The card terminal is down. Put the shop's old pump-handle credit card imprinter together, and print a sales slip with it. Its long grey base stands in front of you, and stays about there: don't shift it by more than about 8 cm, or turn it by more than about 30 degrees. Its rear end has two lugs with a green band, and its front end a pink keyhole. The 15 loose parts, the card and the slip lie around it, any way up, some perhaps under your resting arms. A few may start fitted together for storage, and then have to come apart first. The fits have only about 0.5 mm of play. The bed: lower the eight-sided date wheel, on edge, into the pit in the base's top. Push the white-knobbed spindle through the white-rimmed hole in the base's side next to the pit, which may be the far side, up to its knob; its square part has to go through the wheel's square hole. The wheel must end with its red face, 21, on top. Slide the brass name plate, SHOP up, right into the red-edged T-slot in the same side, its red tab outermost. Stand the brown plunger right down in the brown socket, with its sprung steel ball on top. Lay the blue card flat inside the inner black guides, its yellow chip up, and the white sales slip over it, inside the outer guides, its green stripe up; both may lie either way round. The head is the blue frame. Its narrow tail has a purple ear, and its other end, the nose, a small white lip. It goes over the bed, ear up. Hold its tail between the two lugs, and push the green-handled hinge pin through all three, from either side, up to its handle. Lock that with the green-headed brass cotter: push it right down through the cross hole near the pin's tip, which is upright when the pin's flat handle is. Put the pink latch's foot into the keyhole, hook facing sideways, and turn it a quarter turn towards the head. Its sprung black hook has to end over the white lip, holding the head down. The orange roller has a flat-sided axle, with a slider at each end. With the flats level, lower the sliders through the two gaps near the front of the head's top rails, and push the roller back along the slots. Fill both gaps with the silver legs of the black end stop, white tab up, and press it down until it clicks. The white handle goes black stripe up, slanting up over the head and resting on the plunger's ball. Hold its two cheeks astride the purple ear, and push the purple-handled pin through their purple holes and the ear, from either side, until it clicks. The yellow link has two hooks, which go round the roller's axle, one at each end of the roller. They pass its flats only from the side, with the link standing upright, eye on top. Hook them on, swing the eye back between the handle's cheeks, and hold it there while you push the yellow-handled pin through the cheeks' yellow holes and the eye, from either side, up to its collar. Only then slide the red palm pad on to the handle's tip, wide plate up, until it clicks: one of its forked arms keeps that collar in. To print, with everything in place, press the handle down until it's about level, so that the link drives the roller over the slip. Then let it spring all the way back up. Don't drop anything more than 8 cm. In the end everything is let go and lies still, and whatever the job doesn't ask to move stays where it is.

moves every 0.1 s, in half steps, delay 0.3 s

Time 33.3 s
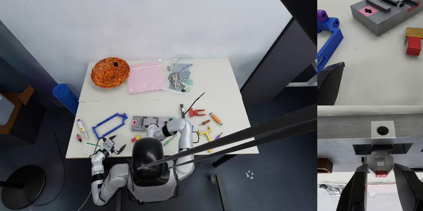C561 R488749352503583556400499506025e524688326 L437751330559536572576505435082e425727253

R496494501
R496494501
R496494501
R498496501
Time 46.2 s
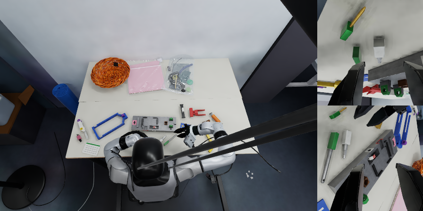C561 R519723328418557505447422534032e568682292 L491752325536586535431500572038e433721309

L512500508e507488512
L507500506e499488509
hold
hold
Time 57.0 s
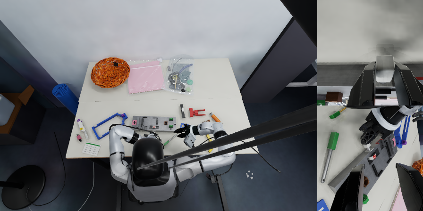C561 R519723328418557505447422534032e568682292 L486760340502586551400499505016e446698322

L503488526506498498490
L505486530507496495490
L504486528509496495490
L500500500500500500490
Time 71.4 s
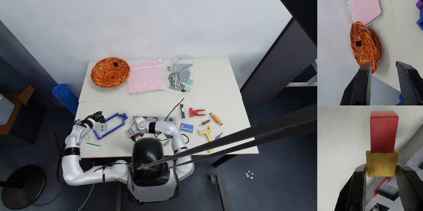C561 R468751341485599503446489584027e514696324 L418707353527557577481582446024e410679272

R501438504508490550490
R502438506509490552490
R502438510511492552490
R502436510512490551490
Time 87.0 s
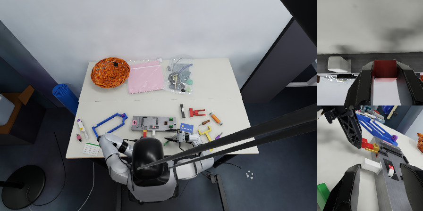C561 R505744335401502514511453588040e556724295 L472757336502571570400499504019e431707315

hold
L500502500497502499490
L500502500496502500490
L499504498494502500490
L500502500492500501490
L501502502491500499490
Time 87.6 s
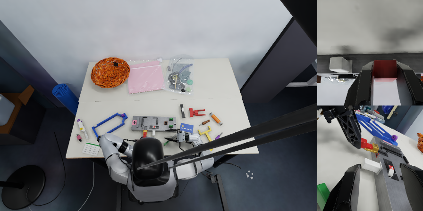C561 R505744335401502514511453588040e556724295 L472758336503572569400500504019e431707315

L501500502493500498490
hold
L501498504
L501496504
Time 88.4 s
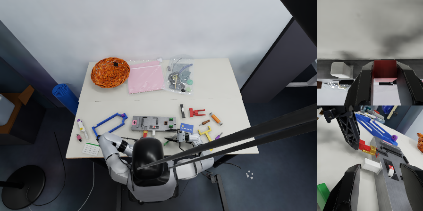C561 R505744335401502514511453588040e556724295 L472759336503576565400500505019e431705315

hold
L500498504
L500498506498500501490
L501498508
L498500507
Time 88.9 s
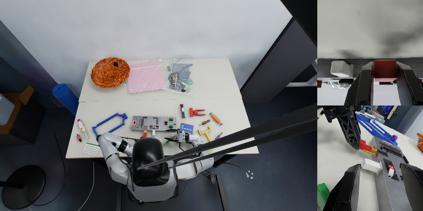C561 R505744335401502514511453588040e556724295 L472758336503576565400500505019e431705315

L498502507
L500500506
L501500508
L502498510
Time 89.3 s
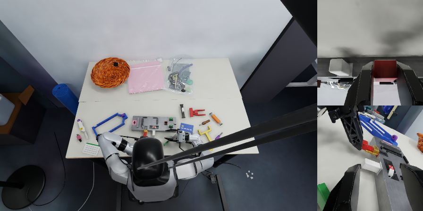C561 R505744335401502514511453588040e556724295 L472758337503577564400500505019e431704316

L501498515502500499490
L501496515
L501496515504498499490
L502496516
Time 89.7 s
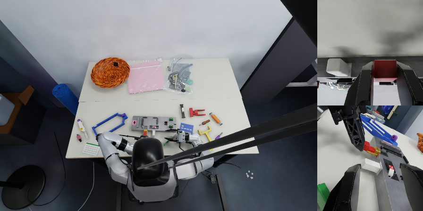C561 R505744335401502514511453588040e556724295 L473758339503577564400500505019e431703316

L502494518
L502494518
L502494518
L501494519
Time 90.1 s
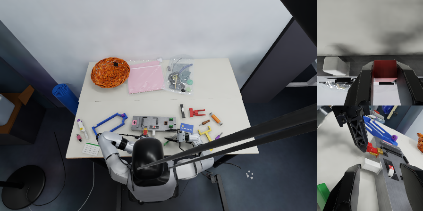C561 R505744335401502514511453588040e556724295 L473758341503576564400500505019e431703316

L501494519
L501494519
L501492521506498498490
L501492521506498498490
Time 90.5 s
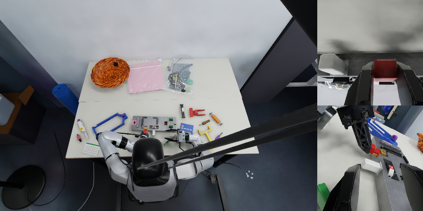C561 R505744335401502514511453588040e556724295 L473758343503577564400500505019e431702316

L502492518506498498490
L502492516506498498490
L502492512505498496490
L502492512505498496490
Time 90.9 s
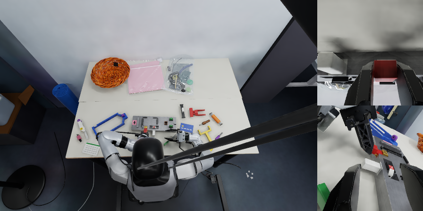C561 R505744335401502514511453588040e556724295 L473758344503577564400499506019e431701316

L502492512505498496490
L502492512505498496490
L502492512506498498490
L502492512506498498490
L502492512505498496490
L502492512505498496490
L500494506504500499490
L499498503500500500490
L499498503500500500514
L500498504502500499509
L499498503502500499505
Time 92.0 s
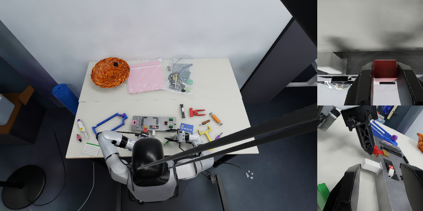C561 R505744335401502514511453588040e556724295 L473758344503577564400500506019e431701316

hold
hold
hold
hold
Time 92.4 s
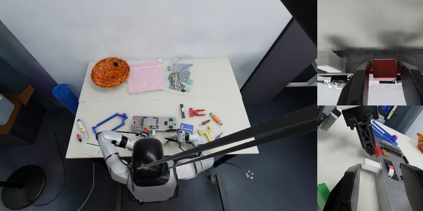C561 R505744335401502514511453588040e556724295 L473758344503576565400500505028e431701316

hold
hold
hold
R510500505500500489500 L500480487
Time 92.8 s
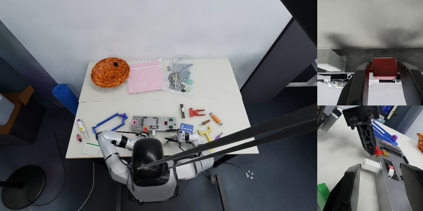C561 R505744335401502514511453588040e557723295 L473758345504576565400500505028e431701316

R521502509499502479500 L497456475
R533504513498502467500 L493440481500494500500
R538506516501502461500 L491438493499488496500
R540506515500500460500 L475452518496478495500
R538506516501500461500 L461464540495470493500
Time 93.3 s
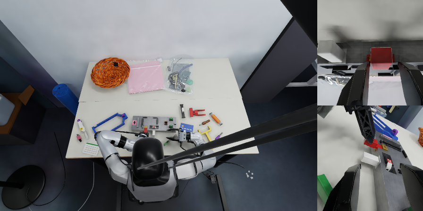C561 R509745337402513515507453588040e560719295 L472751342503575566400500505028e429698316

R529504515500502472500 L466478540496474495500
R529504515500502472500 L460480541495472493500
R533502515501502468500 L448480543495470491500
R533500515502502470500 L451480540495472493500
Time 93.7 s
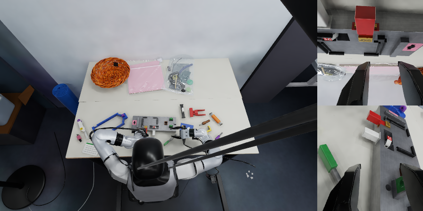C561 R517746340408537516496452588040e565711295 L465744348495576565401503488028e425691313

R531502514502502471500 L449482534495472491500
R533504515502502470500 L440480533494470489500
R533502515502502470500 L441480530494472489500
R535502515502502470500 L441480526495474487500
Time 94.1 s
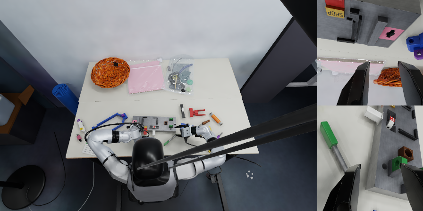C561 R521746341415551516489453588040e566706295 L458741353488578561404506474028e422688311

R538502516501504468500 L436478522494474485500e476496469
R536502517502504470500 L437478521496474484500e476496470
R536502517502502470500 L440476516498476482500
R538502516503502467500 L435472513498476482500
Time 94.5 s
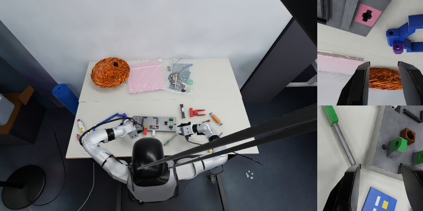C561 R528747344428567517480456588040e567701296 L443738358482581555411511455028e418685305

R540502517503504467500 L431472510499476481500
R538502516502504470500 L434470507501478480500
R539500518502504470500 L433466503502478478500
R541500519503504467500 L432464502504478477500
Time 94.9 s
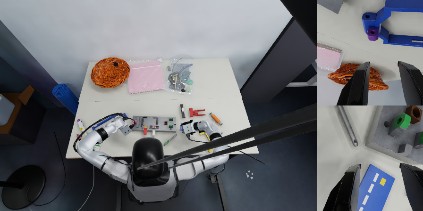C561 R533747346440578518474460588040e568698296 L433735359481584551419517444028e415684300

R545500518502504465500 L434460499508480476500
R547500519503504463500 L435456496511482477500
R543498518503504467500 L447458496511484479500
R547498519504504464500 L458462496512488481500
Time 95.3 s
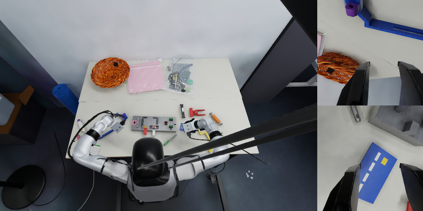C561 R538748348455587518468465588040e567696297 L419730359484585550430526433028e412682293

R553498523504504458500 L463466497515490482500
R558498525504504454500 L477474500510494488500
R561500527504504452500 L492484503505498492500
R561500522502504452500 L502490506504500494500
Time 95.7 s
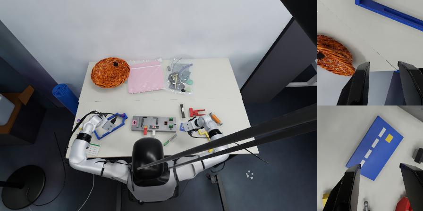C561 R545748350473595519462472588040e567695299 L410725357487583554439536430028e410681288

R562498524504506452500 L504490505504500494500
R562496524504506454500 L502490506
R558496523505506456500 L502490506
R546494519505504466500 L501492504
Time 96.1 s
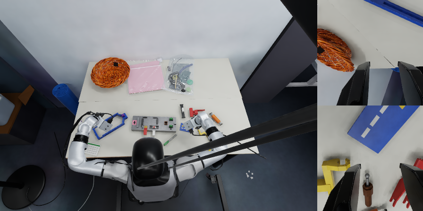C561 R554749353500598519456483588040e565695302 L409724357489583555440539430028e410681286

R540492517505504473500 L503496503
R534490517504504477500
R530490517505504479500
R529490515505504479500
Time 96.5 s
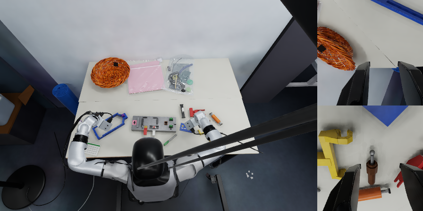C561 R561750356522596519454492589040e564696304 L409723357490582556441541430028e410681286

R525490514505504485500
R523490515505502485500
R523490515505502485500
R523490515505502483500
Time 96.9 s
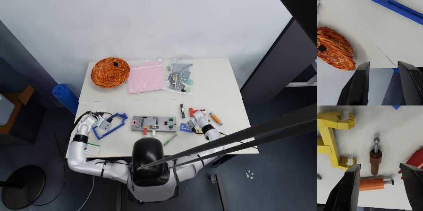C561 R564751357531593519454497589040e563696306 L409723357490582556441541430028e410681286

R517488513504504488500
R512488510506504493500
R508488510505502496500
R506488511506502498500
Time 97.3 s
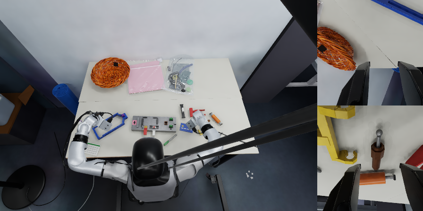C561 R566751358537591519455500589040e562697307 L409723357490582556441541430028e410681286

R507488508
R505488509
R505490509
R505492507
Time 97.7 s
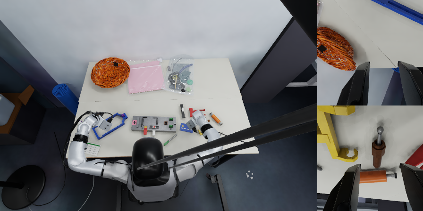C561 R567750358537591519455500589040e562697307 L409723357490582556441541430028e410681286

R503496503
hold
hold
hold
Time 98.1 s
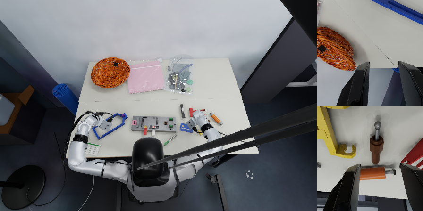C561 R567750359538590520455499589040e562697307 L409723357490582556441541430028e410681286

hold
R507518502502500493500
R511534502504500488500
R511538502503500486500
R511532502503500490500
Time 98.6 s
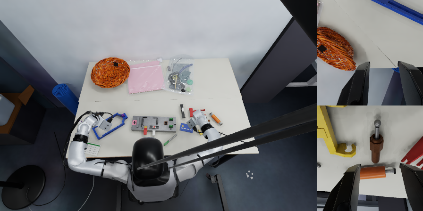C561 R568750359539590521456498590040e562697307 L409723357490582556441541430028e410681286

R511528502502500493500
R511526500
R506520500
R506518500
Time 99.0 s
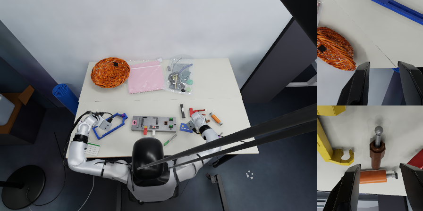C561 R570756360544586523456498590040e561700308 L409723357490582556441541430028e410681286

R506520500
R508522499
R508522499
R506518498
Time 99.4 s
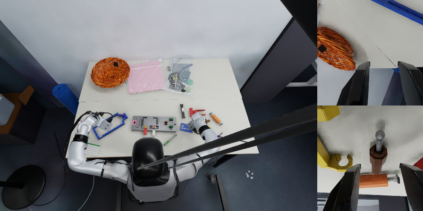C561 R571758360545586524456498590040e560702308 L409723357490582556441541430028e410681286

R503514497
R500508496
R498508494497500499467
R498508494497500499467
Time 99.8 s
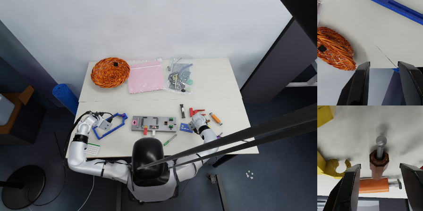C561 R572760361545586524456498590040e559703309 L409723357490582556441541430028e410681286

R499508496497500499481
R499506496497498499491
R497506497498498501491
R497506497498498501491
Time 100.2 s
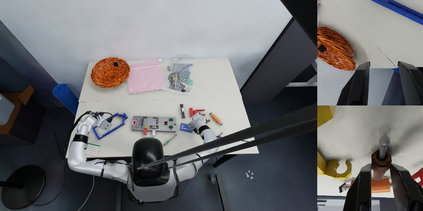C561 R572760361546586524457498590018e559703309 L409723357490582556441541430028e410681286

R499506496
R499506496
R499506496
R499506496
R499506496
R499506496
R497506497
R499506496
R496482495497496499490
R494456496495494498490
R483450495490486489490
R477456500486480484490
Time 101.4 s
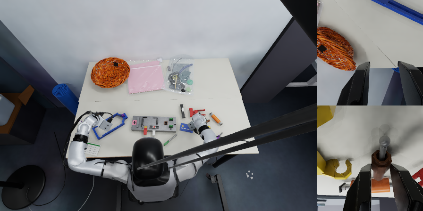C561 R572760361546586524456499590018e559702309 L409723357490582556441541430028e410681286

R471468498479472478490
R476470498478470474490
R473474497478468474490
R473476497478468474490
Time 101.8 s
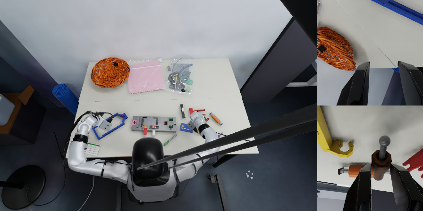C561 R569752360551583522447511584018e559699310 L409723357490582556441541430028e410681286

R473476497478470474490
R472476500477470472490e480476522
R474476499479468472490e479474523
R476482492475470473490
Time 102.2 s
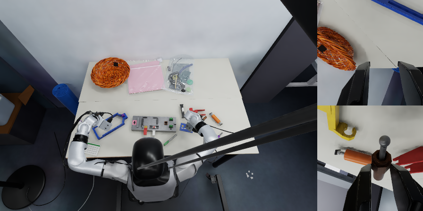C561 R564748360559578521435531570018e557696313 L409723357490582556441541430028e410681286

R474490488473470474490
R474486493476470475490
R478488491475472473490
R477490489473472474490
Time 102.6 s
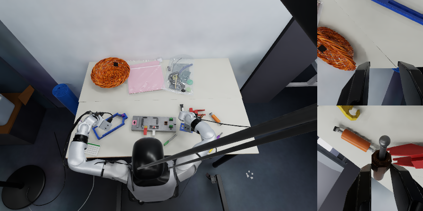C561 R559743361567570525430549551018e553692316 L409723357490582556441541430028e410681286

R477490489473472472490
R479488491474472471490
R480488492477472472490
R482488492477474472490
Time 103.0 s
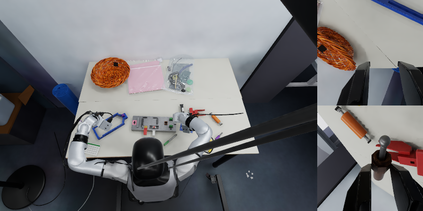C561 R553740360572563529431566529018e547687320 L409723357490582556441541430028e410681286

R480486492477472472490
R479486495476472470490
R481486494476472470490
R480486497477472472490
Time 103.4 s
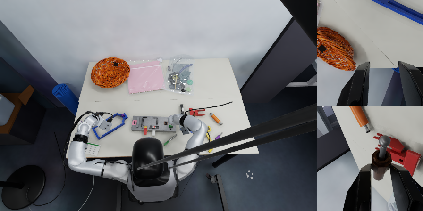C561 R548738360576554536441580504018e539683323 L409723357490582556441541430028e410681286

R482486496477474472490
R480486497477472472490e450482504
R478486498479472472490e448480502
R482486498478472470490
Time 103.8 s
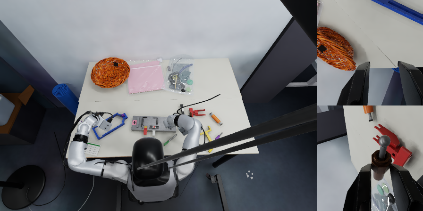C561 R544736359577548542453587485018e533681325 L409723357490582556441541430028e410681286

R485490495476474470490
R482486498479472472490
R481486501479472472490e456488495
R479488501479472472490e452490492
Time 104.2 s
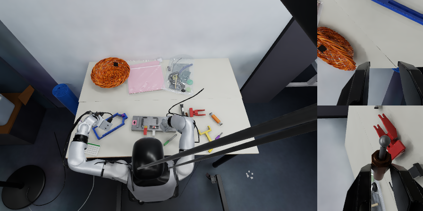C561 R538735359575543551474589463018e523679325 L409723357490582556441541430028e410681286

R482486502480470469490
R485488501480472469490
R482486502480470469490
R480486503481470471490
